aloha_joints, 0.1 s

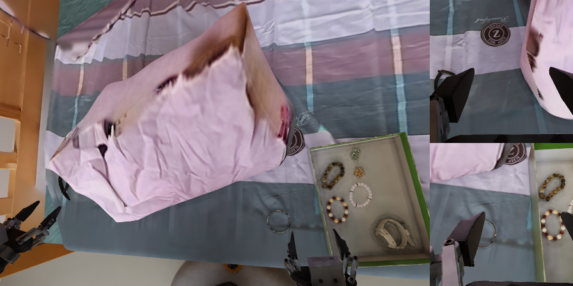R joints -101 40 33 137 60 -41 29, 342 -248 154, 63 12 -76, 17 -98 -1, 78. L joints 112 -53 -68 -127 -42 40 12, 348 414 184, 73 -8 -68, -11 -99 1, 79. Camera 457 -201 703, 12 29 -95, 4 -96 -28
[1.953, -0.916, -1.183, -2.219, -0.731, 0.697, 0.202, 0.80, -1.765, 0.704, 0.573, 2.392, 1.047, -0.719, 0.510, 0.79]

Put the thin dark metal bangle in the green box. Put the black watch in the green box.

[1.978, -0.752, -1.186, -2.037, -0.823, 0.664, 0.206, 0.80, -1.421, 0.554, 0.195, 2.388, 1.443, -0.725, 0.911, 0.78]
